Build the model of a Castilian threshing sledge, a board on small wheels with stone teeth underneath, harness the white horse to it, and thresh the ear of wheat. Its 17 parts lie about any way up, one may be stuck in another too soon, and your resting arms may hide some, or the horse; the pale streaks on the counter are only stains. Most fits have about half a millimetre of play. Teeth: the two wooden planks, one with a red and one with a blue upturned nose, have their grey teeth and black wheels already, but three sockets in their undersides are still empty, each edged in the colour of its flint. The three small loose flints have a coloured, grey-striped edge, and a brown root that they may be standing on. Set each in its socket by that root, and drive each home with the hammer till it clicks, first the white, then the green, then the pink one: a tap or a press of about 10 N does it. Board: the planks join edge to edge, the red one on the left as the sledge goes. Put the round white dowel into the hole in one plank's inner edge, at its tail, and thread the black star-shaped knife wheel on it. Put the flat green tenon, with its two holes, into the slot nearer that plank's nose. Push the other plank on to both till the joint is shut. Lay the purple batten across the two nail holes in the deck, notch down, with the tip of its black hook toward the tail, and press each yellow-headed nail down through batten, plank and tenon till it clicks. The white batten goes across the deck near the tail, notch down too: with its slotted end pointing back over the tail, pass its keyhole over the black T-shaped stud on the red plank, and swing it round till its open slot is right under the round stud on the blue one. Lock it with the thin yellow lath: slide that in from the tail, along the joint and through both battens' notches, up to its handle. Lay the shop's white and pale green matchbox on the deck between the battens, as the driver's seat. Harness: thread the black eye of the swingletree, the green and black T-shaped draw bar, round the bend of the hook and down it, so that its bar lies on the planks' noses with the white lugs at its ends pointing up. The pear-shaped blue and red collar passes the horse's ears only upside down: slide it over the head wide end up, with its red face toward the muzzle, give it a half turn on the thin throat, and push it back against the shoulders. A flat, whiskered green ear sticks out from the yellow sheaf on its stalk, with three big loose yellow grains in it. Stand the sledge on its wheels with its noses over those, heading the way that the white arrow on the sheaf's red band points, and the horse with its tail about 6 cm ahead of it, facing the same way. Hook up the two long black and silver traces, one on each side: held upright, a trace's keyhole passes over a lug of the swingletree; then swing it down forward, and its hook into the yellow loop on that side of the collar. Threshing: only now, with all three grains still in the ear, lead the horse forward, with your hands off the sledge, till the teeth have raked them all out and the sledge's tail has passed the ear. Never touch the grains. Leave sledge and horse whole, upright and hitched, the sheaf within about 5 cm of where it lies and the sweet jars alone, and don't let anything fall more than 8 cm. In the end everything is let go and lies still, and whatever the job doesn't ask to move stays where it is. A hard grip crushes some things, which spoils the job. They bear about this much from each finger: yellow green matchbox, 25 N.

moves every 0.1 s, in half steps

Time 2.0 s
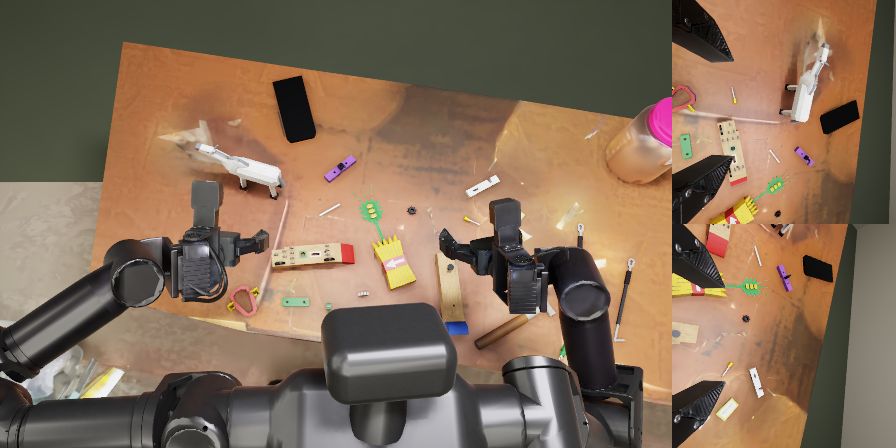C571 R570772344486574565598502518103e615754247 L454768339511588547599493491103e383697256

L548508489471496504500e518444606
L553506486473496504500e527452601
L555502484473496506500e534460596
L558504479473496506500e538472593
L559508471473498506500e541480585
